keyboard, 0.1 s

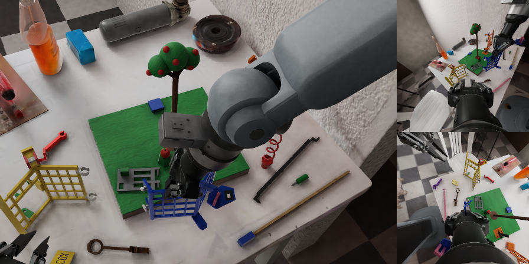R -8 673 334, -34 94 5, -10 -9 99, 5. L -199 625 230, 11 64 76, 93 20 -30, 21. Camera 845, 6 81 58, 100 -8 0

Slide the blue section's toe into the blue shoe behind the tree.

R> a2 r1 i1 q4 l1 x5 L> d4 r5 w9 k1 e4 j2 x1
